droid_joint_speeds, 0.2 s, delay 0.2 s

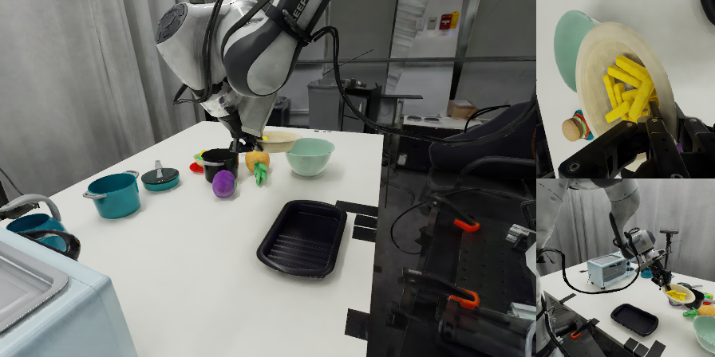R joints 2 28 10 -112 -54 120 43, 597 -24 172, 5 -64 -76, -6 76 -65, 14. Camera 184 506 416, 53 -72 -45, -82 -58 -3

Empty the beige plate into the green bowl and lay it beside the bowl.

[-0.25, 0.08, -0.05, 0.24, 0.45, 0.00, -0.19, 0.85]
